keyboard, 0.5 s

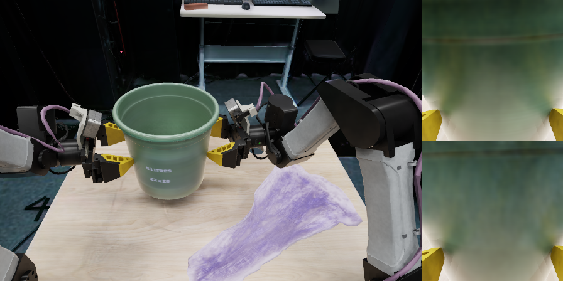R 3 413 500, -97 0 -22, -22 3 97, 87. L -176 399 457, 97 8 25, 25 0 -97, 88. Camera 563, 2 63 77, 100 -2 0

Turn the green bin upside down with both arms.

R> d2 r31 s1 k20 q1 l4 x7 L> d2 r33 s1 k18 q2 l7 x6
